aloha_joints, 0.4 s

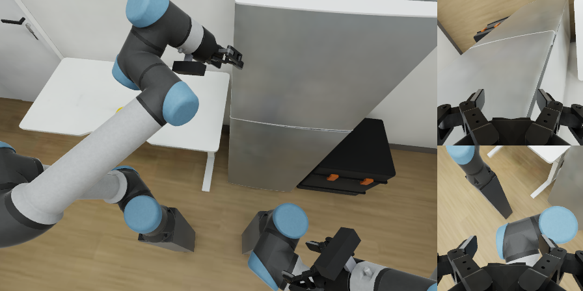R joints -120 -169 109 -58 -90 18, -125 -197 541, 23 40 -89, 69 -71 -14, 85. L joints -228 -113 99 -117 -99 152, 372 -25 653, 31 -58 -75, 47 78 -41, 72. Camera -140 -18 1116, 47 2 -88, 4 -100 -1
[-3.982, -1.967, 1.736, -2.046, -1.732, 2.648, 0.85, -2.099, -2.951, 1.905, -1.007, -1.570, 0.308, 1.00]

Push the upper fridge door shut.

[-3.987, -1.968, 1.736, -2.046, -1.729, 2.645, 1.00, -2.099, -2.951, 1.905, -1.007, -1.570, 0.308, 1.00]
